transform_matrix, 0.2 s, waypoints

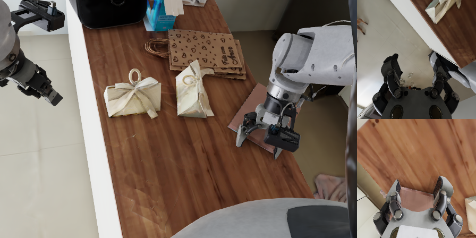R 385 -185 12, -45 20 -87, 40 92 0, 90. L 440 297 170, 31 -21 -93, -57 -82 0, 86. Camera -1 194 704, 55 -23 -80, -14 -97 19
right matrix: -0.795 0.402 -0.453 0.385 0.348 0.915 0.202 -0.185 0.496 0.002 -0.868 0.012; gripper: 0.090
left matrix: 0.760 -0.572 0.309 0.440 -0.531 -0.820 -0.213 0.297 0.375 -0.003 -0.927 0.170; gripper: 0.086

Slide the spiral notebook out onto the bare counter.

right matrix: -0.796 0.400 -0.455 0.385 0.347 0.917 0.199 -0.185 0.497 0.001 -0.868 0.013
left matrix: 0.760 -0.572 0.309 0.440 -0.531 -0.820 -0.213 0.298 0.375 -0.003 -0.927 0.170
